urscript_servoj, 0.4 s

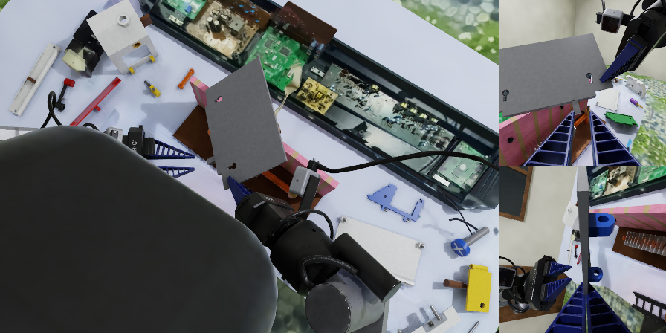R joints 14 -26 18 -132 -66 60 -81, 219 11 266, 30 84 -45, 25 -52 -82, 4. L joints 18 59 -42 -109 7 -36 73, 206 96 250, 56 -83 -8, -82 -56 11, 21. Camera 145 -71 989, 15 10 -98, 54 -84 0
servoj([0.2362, -0.4481, 0.3161, -2.3104, -1.1517, 1.0548, -1.4055]) # right
rq_move(245) # right
servoj([0.3155, 1.0220, -0.7377, -1.9069, 0.1144, -0.6296, 1.2696]) # left
rq_move(203) # left

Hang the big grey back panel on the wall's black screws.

servoj([0.3319, -0.5089, 0.1421, -2.3832, -1.3921, 1.1534, -1.1234]) # right
rq_move(255) # right
servoj([-0.0968, 1.0758, -0.8503, -1.6455, -0.1566, -0.9572, 1.2088]) # left
rq_move(202) # left
